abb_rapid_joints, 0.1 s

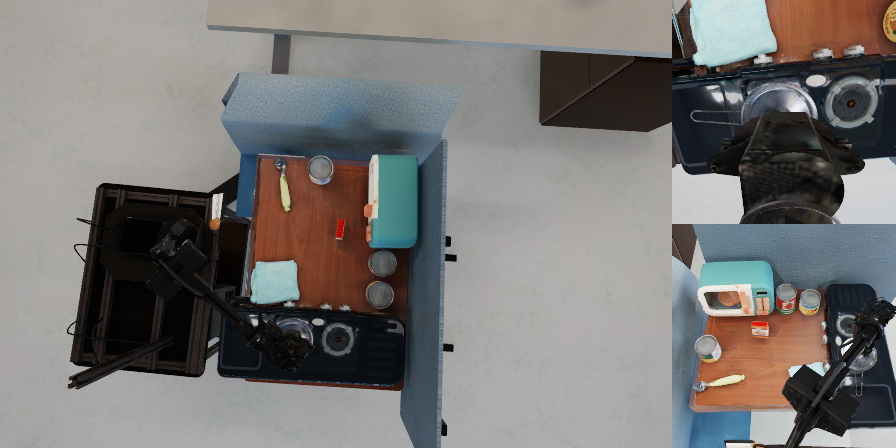R joints -35 20 -6 5 76 -124, 314 -203 129, 1 3 -100, 100 -4 1, 38. Camera 388 -19 1152, -1 10 -100, 99 11 0
MoveAbsJ [-34.8,20.2,-5.8,4.5,76.2,-124.4], vmax, fine, tool0;
g_MoveTo 38.4;

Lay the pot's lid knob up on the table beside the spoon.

MoveAbsJ [-35.1,20.3,-3.3,3.5,72.8,-124.8], vmax, fine, tool0;
g_MoveTo 38.9;
